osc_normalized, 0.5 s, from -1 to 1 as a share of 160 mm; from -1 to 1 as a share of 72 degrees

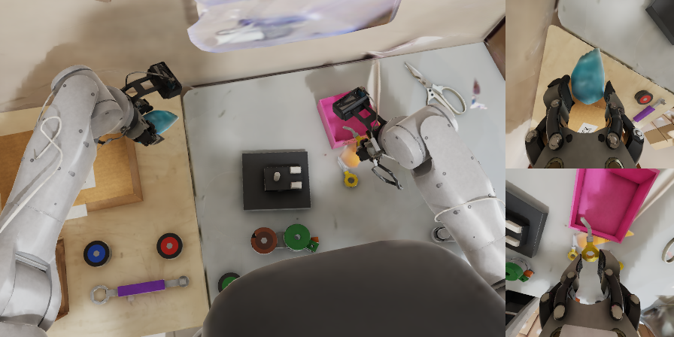R 434 -254 73, 23 12 -97, 43 -90 -1, 28. L 532 196 122, 12 -22 -97, -88 -47 0, 56. Camera 183 36 1088, 23 -4 -97, -16 -99 0

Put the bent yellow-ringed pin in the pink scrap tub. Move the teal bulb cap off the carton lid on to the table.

[0.167, 0.066, -0.006, 0.003, 0.001, -0.028, 1.00, 0.009, -0.039, -0.368, 0.005, 0.001, 0.005, 0.75]
